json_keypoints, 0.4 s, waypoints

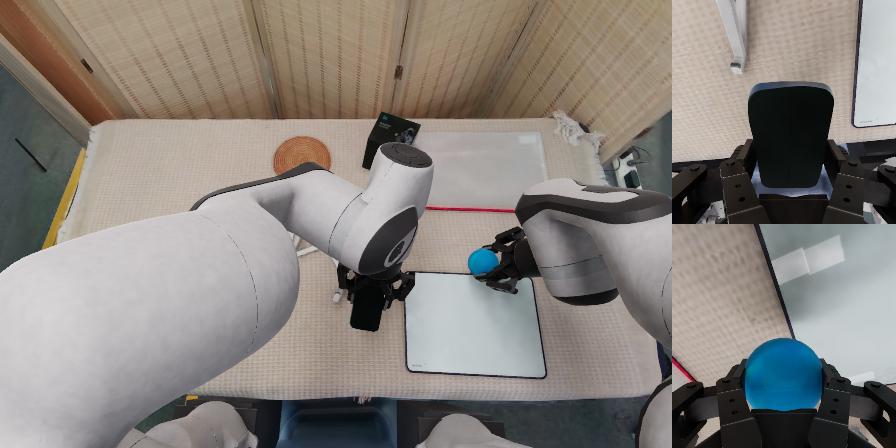R 370 -305 83, 14 43 -89, -96 28 -1, 50. L 270 -55 156, -40 8 -91, -16 -99 -2, 53. Camera 134 -11 867, 37 3 -93, 4 -100 -2
{"right": {"points": [353.5, -356.9, 189.8, 403.4, -315.3, 83.0, 336.3, -295.7, 82.2]}, "left": {"points": [316.9, -64.9, 266.0, 263.8, -90.9, 155.4, 275.2, -19.1, 157.0]}}

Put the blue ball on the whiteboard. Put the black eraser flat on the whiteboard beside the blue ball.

{"right": {"points": [284.4, -393.3, 178.8, 314.2, -343.0, 72.9, 285.5, -335.0, 72.9]}, "left": {"points": [319.3, -195.4, 213.1, 267.4, -204.4, 104.1, 272.2, -172.0, 104.0]}}
